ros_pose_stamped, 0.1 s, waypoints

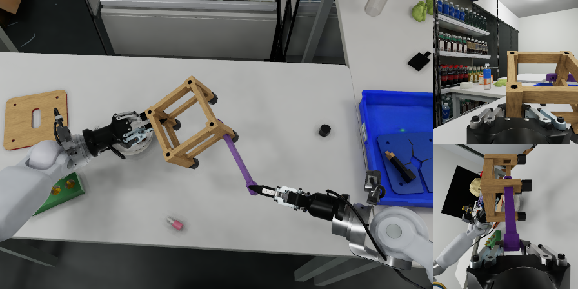R 435 -51 169, 31 89 -34, 24 -42 -88, 28. L 624 188 132, 48 -88 -2, -88 -48 -1, 24. Camera 167 14 896, 45 3 -89, 7 -100 0
right_pose: {position: {x: 0.4350, y: -0.0512, z: 0.1691}, orientation: {x: -0.817, y: -0.014, z: -0.199, w: 0.540}}
right_gripper: {position: 0.0278}
left_pose: {position: {x: 0.6237, y: 0.1881, z: 0.1320}, orientation: {x: 0.612, y: -0.366, z: 0.605, w: 0.355}}
left_gripper: {position: 0.0239}

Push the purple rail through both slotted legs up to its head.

right_pose: {position: {x: 0.4450, y: -0.0458, z: 0.1692}, orientation: {x: -0.817, y: -0.014, z: -0.200, w: 0.541}}
right_gripper: {position: 0.0000}
left_pose: {position: {x: 0.6137, y: 0.1831, z: 0.1321}, orientation: {x: 0.612, y: -0.367, z: 0.605, w: 0.355}}
left_gripper: {position: 0.0000}
